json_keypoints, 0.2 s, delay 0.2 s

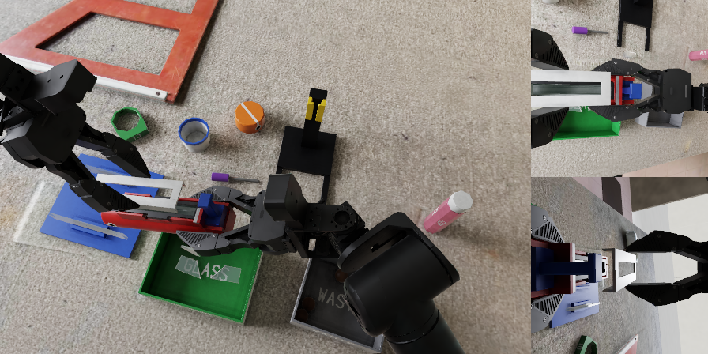R 327 164 137, -8 93 -35, 99 5 -9, 52. L 331 238 210, -4 -54 -84, -99 -7 9, 44. Camera 157 -5 761, 40 10 -91, 25 -97 0
{"right": {"points": [336.6, 51.7, 179.5, 291.2, 161.6, 140.3, 362.7, 165.4, 134.0]}, "left": {"points": [335.1, 302.6, 311.0, 298.5, 236.2, 212.6, 362.5, 240.5, 206.9]}}

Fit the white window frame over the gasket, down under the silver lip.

{"right": {"points": [336.9, 51.4, 179.4, 298.4, 161.7, 139.5, 355.7, 164.8, 134.4]}, "left": {"points": [333.3, 291.1, 295.2, 303.8, 224.5, 196.5, 354.2, 227.6, 192.4]}}
